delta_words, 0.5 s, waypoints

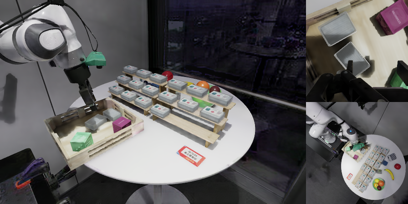R -233 331 577, 21 98 7, 33 0 -94, 68. Camera 453, -1 49 87, 100 1 0

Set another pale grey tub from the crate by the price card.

R right 12 down 10 away 61 tipaway 6 ccw 30 tipright 8 open 1
